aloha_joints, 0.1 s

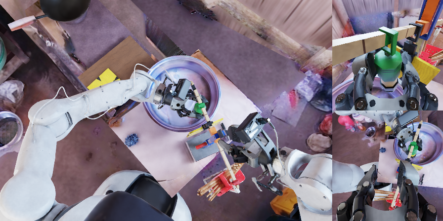R joints 34 -30 -12 -102 37 -30 56, 399 -92 452, 4 83 -56, 94 -22 -26, 40. L joints -146 56 155 -72 48 -44 20, 489 -2 257, 18 -98 -2, -98 -18 -2, 44. Camera 236 -1 1176, 19 12 -97, 51 -86 0
[-2.545, 0.980, 2.711, -1.255, 0.831, -0.766, 0.342, 0.36, 0.587, -0.531, -0.206, -1.777, 0.641, -0.523, 0.983, 0.33]

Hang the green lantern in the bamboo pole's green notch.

[-2.542, 0.984, 2.713, -1.254, 0.835, -0.767, 0.344, 0.00, 0.587, -0.531, -0.206, -1.777, 0.641, -0.523, 0.983, 0.33]
